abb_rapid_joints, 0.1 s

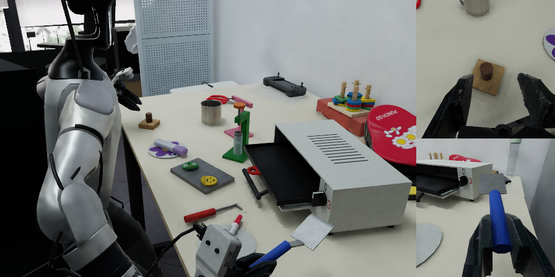R joints 19 -64 17 33 93 -51 58, 215 -383 97, 96 27 -2, 27 -96 5, 15. L joints 31 56 50 19 -31 10 -72, 162 419 80, 77 -27 -58, -34 -94 0, 50. Camera -17 -776 510, 30 85 -42, 94 -33 0
T_ROB_R: MoveAbsJ [19.2,-63.8,17.0,33.5,93.2,-50.8,57.8], vmax, fine, tool0;
T_ROB_R: g_MoveTo 15.0;
T_ROB_L: MoveAbsJ [30.8,56.2,49.6,19.2,-30.6,10.2,-71.8], vmax, fine, tool0;
T_ROB_L: g_MoveTo 49.9;

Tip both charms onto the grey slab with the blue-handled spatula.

T_ROB_R: MoveAbsJ [29.1,-72.2,20.5,17.2,89.6,-49.7,36.4], vmax, fine, tool0;
T_ROB_R: g_MoveTo 0.0;
T_ROB_L: MoveAbsJ [30.7,56.1,49.4,19.2,-30.5,10.2,-71.4], vmax, fine, tool0;
T_ROB_L: g_MoveTo 50.1;
